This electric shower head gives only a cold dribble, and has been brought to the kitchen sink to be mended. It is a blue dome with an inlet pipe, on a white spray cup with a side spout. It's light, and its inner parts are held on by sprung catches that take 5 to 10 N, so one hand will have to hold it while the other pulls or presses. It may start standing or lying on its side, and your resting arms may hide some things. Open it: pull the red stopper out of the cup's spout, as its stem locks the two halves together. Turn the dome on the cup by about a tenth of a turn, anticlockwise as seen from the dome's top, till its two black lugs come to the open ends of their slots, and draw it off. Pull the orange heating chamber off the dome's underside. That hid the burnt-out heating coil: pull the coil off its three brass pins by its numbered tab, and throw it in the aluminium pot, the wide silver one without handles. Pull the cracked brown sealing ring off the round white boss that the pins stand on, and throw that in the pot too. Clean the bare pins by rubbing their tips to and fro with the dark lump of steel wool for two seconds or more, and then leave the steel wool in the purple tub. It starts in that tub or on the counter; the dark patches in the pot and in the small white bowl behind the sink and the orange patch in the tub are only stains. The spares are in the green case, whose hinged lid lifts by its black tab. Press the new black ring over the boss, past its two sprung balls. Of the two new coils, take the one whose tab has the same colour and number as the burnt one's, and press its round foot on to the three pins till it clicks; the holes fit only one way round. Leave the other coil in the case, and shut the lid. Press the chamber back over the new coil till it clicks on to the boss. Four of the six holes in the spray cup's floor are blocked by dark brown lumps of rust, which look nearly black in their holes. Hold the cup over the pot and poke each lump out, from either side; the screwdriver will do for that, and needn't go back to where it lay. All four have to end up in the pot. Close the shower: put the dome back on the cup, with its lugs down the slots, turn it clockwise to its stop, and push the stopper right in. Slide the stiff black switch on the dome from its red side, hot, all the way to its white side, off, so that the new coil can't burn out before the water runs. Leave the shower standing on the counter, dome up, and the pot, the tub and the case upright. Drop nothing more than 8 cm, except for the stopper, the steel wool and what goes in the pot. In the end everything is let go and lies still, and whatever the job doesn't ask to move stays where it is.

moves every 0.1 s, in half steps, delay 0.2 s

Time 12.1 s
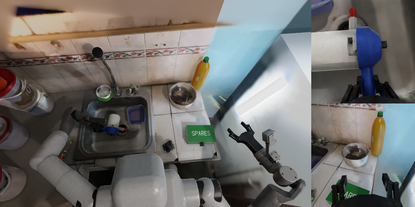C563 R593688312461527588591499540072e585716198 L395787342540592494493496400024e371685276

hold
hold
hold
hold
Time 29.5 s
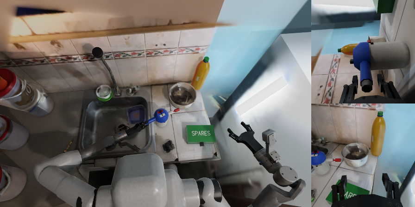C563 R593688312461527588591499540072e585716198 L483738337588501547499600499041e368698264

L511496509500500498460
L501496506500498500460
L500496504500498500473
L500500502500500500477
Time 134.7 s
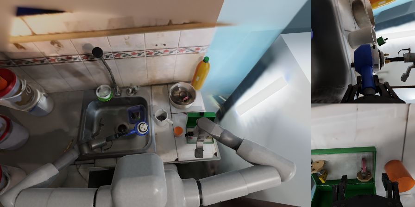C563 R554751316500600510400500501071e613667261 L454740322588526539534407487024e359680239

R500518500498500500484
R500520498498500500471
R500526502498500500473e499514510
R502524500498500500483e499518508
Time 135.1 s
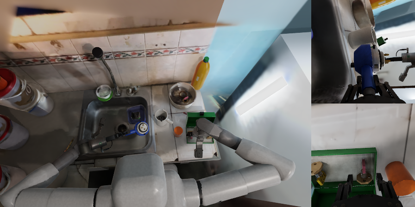C563 R554754317500599510400500501043e612667262 L454740322588526539534407487024e359680239

R500520498
R500516498
R500514500
R500514500
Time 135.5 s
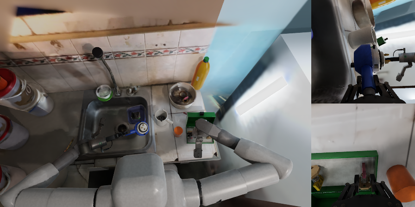C563 R554758317500600510400499501022e612669263 L454740322588526539534407487024e359680239

R500516500
R500520500
R500524500
R502526500
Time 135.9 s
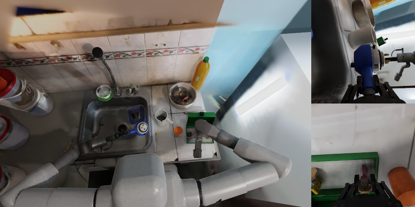C563 R554761318499599510400499501022e612669264 L454740322588526539534407487024e359680239

R502528500e499514510
R500518498498500498478e499516506 L498498504514506504490
R498508496498500500478 L497498510529512510490
R498502498500500500488 L496498514533512512490
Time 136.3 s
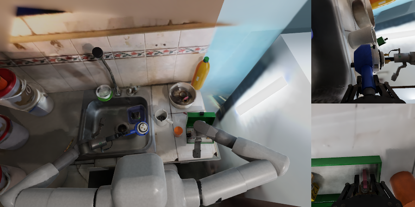C563 R554765318500599510400500501017e611670266 L454740322588526539534407485024e359680239

R500502500500502500494 L496496514533514512490
R500502500500502500494 L496494514533514512490
R500500498500500500494 L496494514533514512490
R500488498 L499494512525512509490
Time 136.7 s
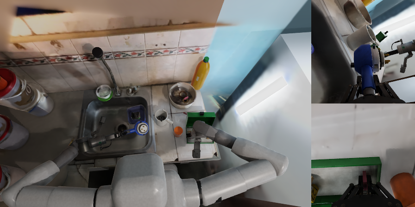C563 R554766318500600510400500501007e611671266 L453740324590525536539417461024e359680242

R500476500 L499494510519508506490
R500468504 L499494508517506506490
R499468506 L499494508515506506490
R500472504 L499494508512506503490
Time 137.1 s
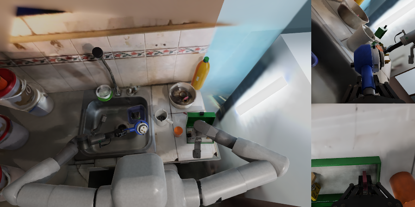C563 R554763317500600509400500501007e612671265 L453740326591525534541427445024e359680244

R500474504 L499494506512504503490
R498476504 L499494506512504503490
R498476504 L499494506512504503490
R500478504 L499494506512504503490
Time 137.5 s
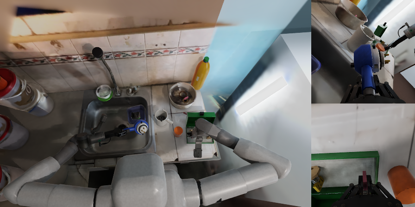C563 R554758317500600509400500501007e612671263 L453740327591526532541434437024e359679245

R500480504 L499494506510504501490
R500482502 L499494506508504501490
R498484502 L500496504508504503490
R498486502 L500496502508502503490
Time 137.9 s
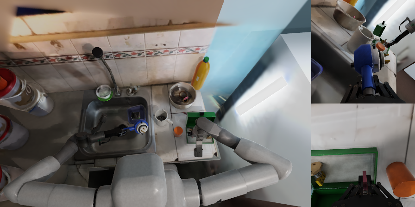C563 R554754318500600509400500501007e612670262 L452739327592525531540439432024e359679246

R500488504 L502494504
R500494504 L499494508514506504490
R500496502e498490502 L499494510523510507490
Re498488502 L499494510521508507490
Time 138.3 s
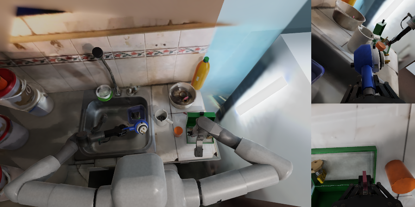C563 R554752318500600509400500501007e613670262 L452740328592525531540443428024e359679247

R500496504 L499494508520508504490
R498498504 L499494510522510505490
L497496510519508506490
L497498508516506504490
